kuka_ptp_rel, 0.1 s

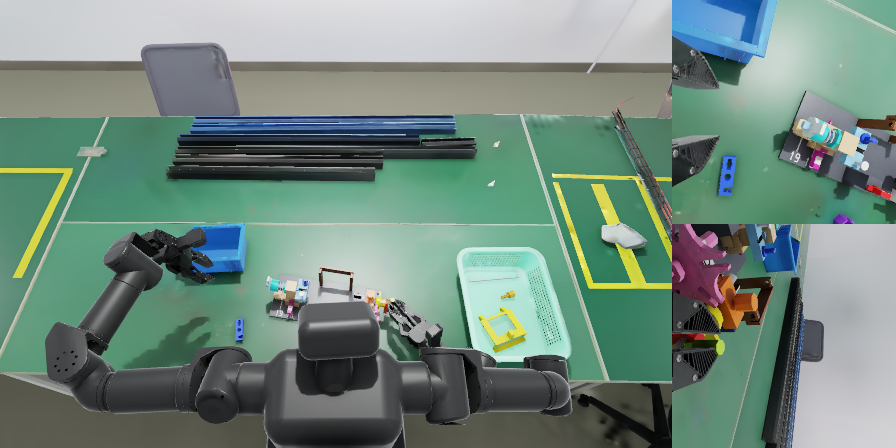R joints -11 -72 81 -104 -32 -49 -25, 334 -188 128, 80 59 -13, 59 -80 0, 13. L joints 32 87 32 -109 25 27 -73, 390 401 235, 10 -41 -91, -97 -25 1, 44. Camera -161 -12 1384, 54 1 -84, 1 -100 -1

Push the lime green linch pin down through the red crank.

R: GRIP(0.0)
L: GRIP(44.9)
